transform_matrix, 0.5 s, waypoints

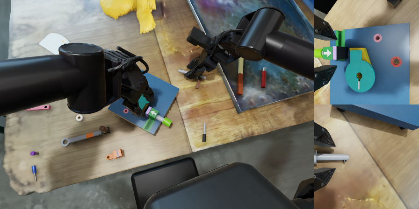R 507 -193 26, 21 36 -91, 81 -58 -5, 41. L 359 31 124, -19 -19 -96, 72 -69 0, 50. Camera 170 38 709, 31 -8 -95, -25 -97 0
right matrix: 0.544 0.814 0.206 0.507 0.729 -0.579 0.364 -0.193 0.416 -0.048 -0.908 0.026; gripper: 0.041
left matrix: 0.667 0.719 -0.195 0.359 0.693 -0.695 -0.195 0.031 -0.275 -0.005 -0.961 0.124; gripper: 0.050

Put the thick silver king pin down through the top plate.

right matrix: 0.557 0.808 0.193 0.508 0.720 -0.585 0.374 -0.190 0.415 -0.069 -0.907 0.016
left gripper: 0.051
